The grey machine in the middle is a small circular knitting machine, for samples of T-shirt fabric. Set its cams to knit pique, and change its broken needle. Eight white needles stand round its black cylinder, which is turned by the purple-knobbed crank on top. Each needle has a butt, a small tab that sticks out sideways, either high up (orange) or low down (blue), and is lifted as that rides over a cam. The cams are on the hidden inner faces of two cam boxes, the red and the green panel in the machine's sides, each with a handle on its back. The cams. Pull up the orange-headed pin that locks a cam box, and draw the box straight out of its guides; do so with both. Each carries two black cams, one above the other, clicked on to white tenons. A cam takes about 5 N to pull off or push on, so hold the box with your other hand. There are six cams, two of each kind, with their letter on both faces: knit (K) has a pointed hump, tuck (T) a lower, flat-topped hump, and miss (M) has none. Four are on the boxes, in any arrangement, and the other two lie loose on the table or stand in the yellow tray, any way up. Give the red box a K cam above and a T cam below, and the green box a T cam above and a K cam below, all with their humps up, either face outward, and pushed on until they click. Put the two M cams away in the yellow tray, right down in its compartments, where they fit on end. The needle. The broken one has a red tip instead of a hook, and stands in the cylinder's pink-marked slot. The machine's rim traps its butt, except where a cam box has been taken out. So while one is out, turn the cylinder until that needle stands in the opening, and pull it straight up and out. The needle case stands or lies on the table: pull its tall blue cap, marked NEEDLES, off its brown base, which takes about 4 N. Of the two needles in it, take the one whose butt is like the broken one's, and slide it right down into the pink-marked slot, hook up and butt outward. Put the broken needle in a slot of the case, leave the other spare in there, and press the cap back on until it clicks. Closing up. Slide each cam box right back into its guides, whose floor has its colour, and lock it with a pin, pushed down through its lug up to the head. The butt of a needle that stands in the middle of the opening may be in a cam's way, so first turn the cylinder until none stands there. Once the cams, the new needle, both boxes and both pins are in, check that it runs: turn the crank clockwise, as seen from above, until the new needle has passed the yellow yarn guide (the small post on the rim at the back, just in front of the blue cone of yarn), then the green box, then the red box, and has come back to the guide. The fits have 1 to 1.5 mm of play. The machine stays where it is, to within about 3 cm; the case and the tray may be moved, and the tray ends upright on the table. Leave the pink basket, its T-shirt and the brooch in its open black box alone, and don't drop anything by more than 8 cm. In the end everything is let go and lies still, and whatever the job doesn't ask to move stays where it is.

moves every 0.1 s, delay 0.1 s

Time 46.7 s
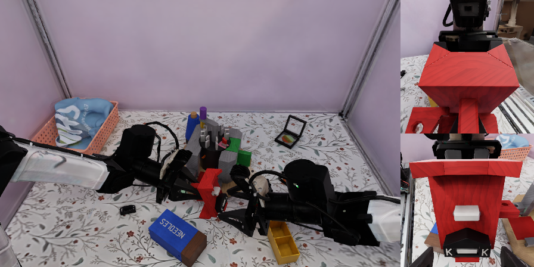C540 R511626337413537532535501594066 L501624341592515464464499407014

R495499502
R496498502
R496498502
R497498502
R497498502
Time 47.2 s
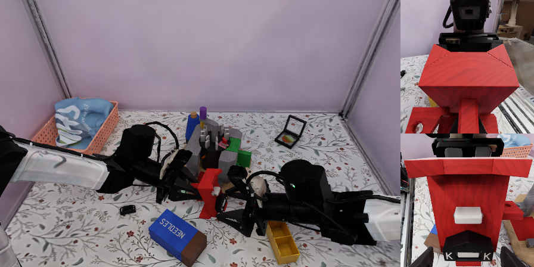C540 R510627337413537532535501594066 L501624341592515464464499407014

R497498502
R498498502
R499499501
hold
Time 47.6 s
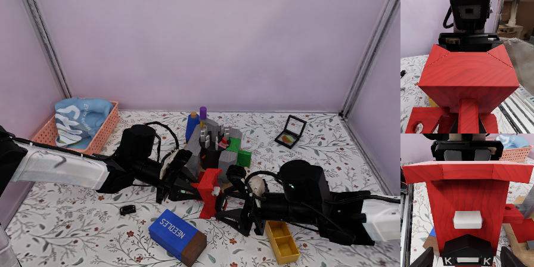C540 R509626338413536533536500593066 L501624341592515464464499407014

hold
hold
hold
R500501499500500500460
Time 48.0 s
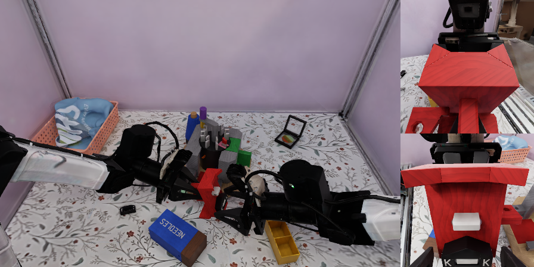C540 R509626338413536534536501593066 L501624341592515464464499407014

R500501499500500500460
R500501499500500500460
R500501499500499500460
R500501499500499500460
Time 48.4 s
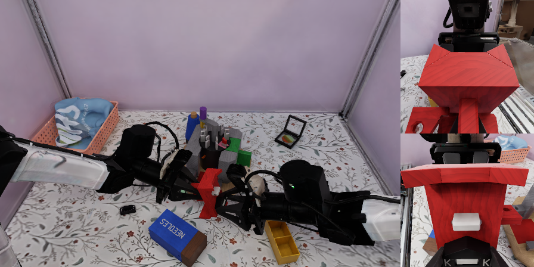C540 R509626338413536534537501593043 L501624341592515464464499407014

R500501499500499500460
R506502498499500499490
R511502497499500498490
R515501495
R519499494
R524505488497499495490
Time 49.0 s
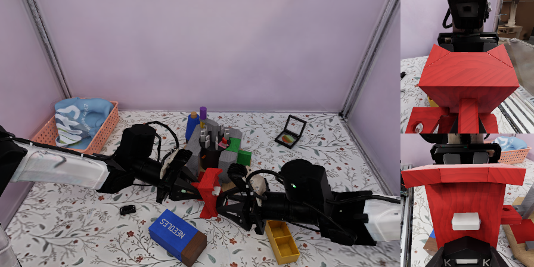C540 R510624337413535534537501593043 L501623340592515464463501407014

R529512485495498492490 L498505501
R531503487496499493490 L498505501
R533494491497501495490 L498505501
R517478498500501499490 L498504501
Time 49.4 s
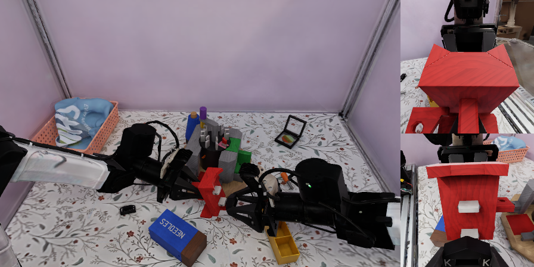C540 R517621334413536534537502593043 L501623340592515464463501407014

R500467503502500502490 L498504500
R486480505501499500490 L499504499
R481493506500499498490 L499503499
R488506503499499496490 L499503498
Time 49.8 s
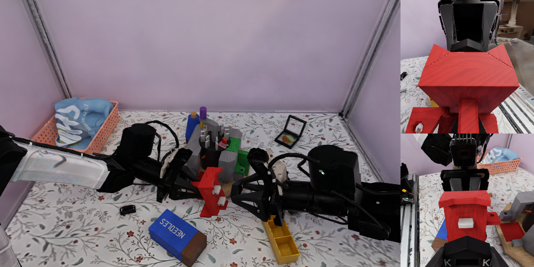C540 R515612336412533535537501593043 L501623341592515464464500407014

R494508501499499496490 L499502498
R499499502 L499502499
R500494502 L499502498
R501495501 L499502499
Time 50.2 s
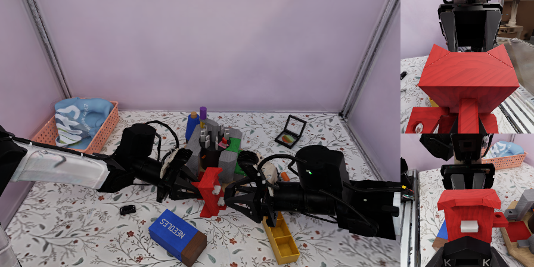C540 R513615336413536533536502593043 L501623341592515464464500407014

R501497501 L499502499
R502499501
hold
hold
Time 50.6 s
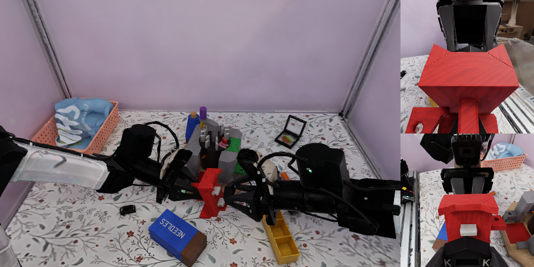C540 R513614336413536533536502593043 L501624341592515464464499407014

hold
R500498500
R500497500
R500497500
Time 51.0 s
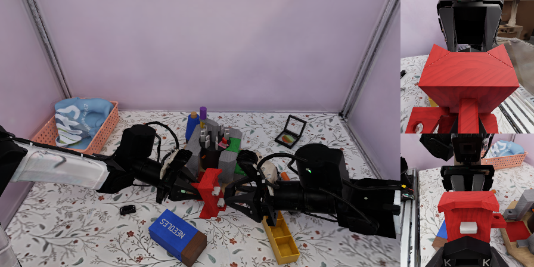C540 R513615336413537533536501593043 L501624341592516464464499407014

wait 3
R497500502
R494501504 L500501500
R491502505500500499490
R489504507
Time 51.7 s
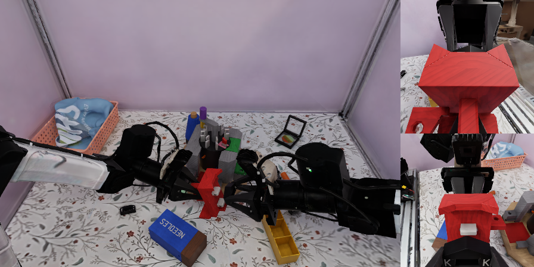C540 R513614336413536533536501593043 L501624341592516464464499407014

R490506506
R493507505
R495505503
R495502503
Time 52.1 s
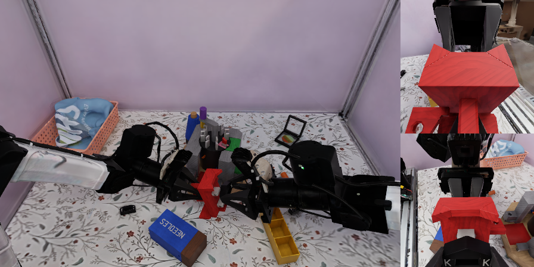C540 R511615337414538533536501593043 L501624341592516464464499407014

R495501503
R495501503
R496501502
R497500501
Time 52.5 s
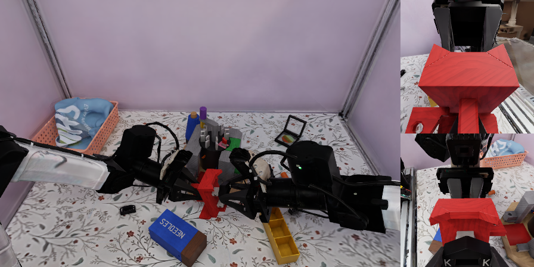C540 R510616338414538534537501593043 L501624341592516464464499407014

R498498500
R498499500
hold
R498500500
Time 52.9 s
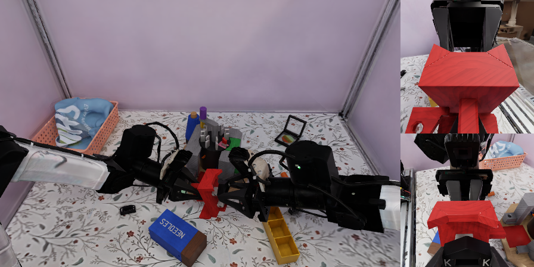C540 R510615339413537534537500593043 L501624341592516464464499407014

R498501500
R497501501
R497502500
R497503500
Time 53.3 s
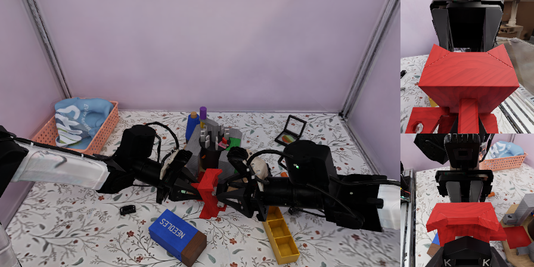C540 R509615339414537534537500593043 L501624341592515464464499407014

R498502500
R498502499
R499502499
R499502498 L501499498
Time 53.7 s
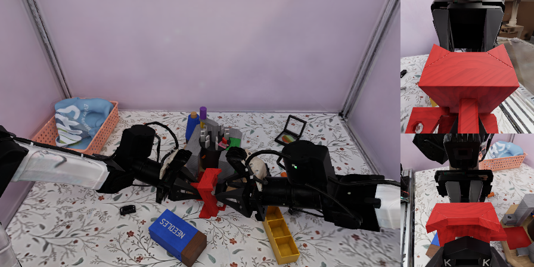C540 R509616339414537534537500593043 L501624341592516465465499407014

R499502498 L501499498
R499502498 L501499498
R499502498
R499502498
R499502499
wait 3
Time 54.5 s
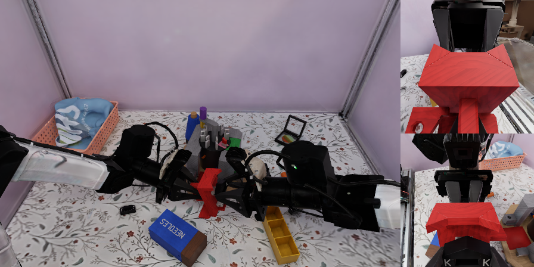C540 R509616339414537535537500593043 L500624341592516465465499406014

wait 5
R511504494498499497490
R521507489496499494490
R532501485496499494490
R542495483497499496490
R536487490501501500490
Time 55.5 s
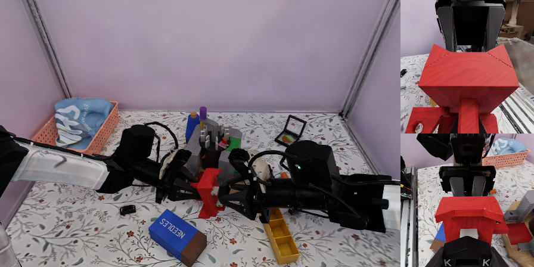C540 R511614336414539532536501593043 L500624341592516465465499407014

R527486499503503503490
R510500505502503501490
R499513507500503498490
R493521508499502496490
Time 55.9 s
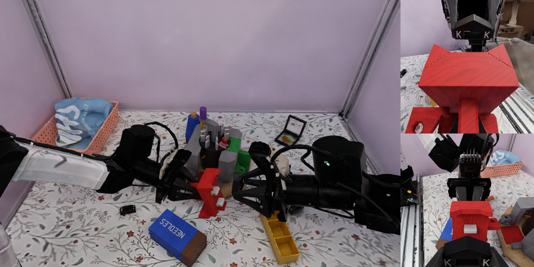C540 R516608335412533533535500594043 L500624341592516465465499407014

R491524509498502495490
R496517507499502496490
R501506506
R504498505501503501490
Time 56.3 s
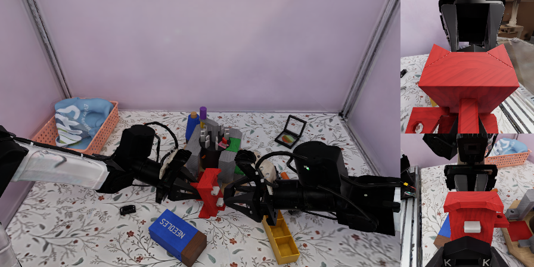C540 R513615335413539531534501594043 L500624341592515465465499407014

R505495505502503501490
R505496505501503501490
R505497504
R505497504
